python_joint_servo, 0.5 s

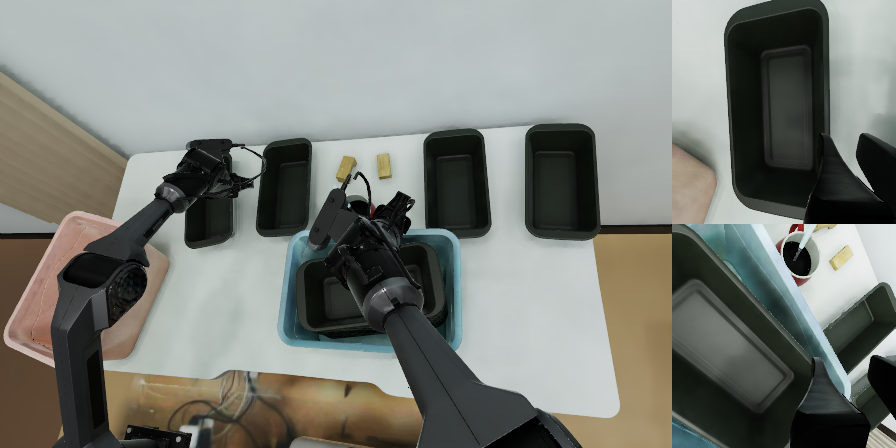R joints 32 101 -67 -23 38 -14, 372 -116 255, 41 4 -91, 80 -50 34, 38. L joints -9 146 -115 29 51 -32, 541 280 116, 29 33 -90, 14 -94 -30, 23. Camera 145 -218 880, 35 27 -90, 7 -96 -26
right.servo_j([0.565, 1.768, -1.175, -0.401, 0.670, -0.243])
right.gripper.move(0.038)
left.servo_j([-0.162, 2.543, -2.004, 0.498, 0.893, -0.560])
left.gripper.move(0.023)

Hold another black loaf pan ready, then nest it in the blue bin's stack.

right.servo_j([0.491, 1.973, -1.416, -0.455, 0.750, 0.001])
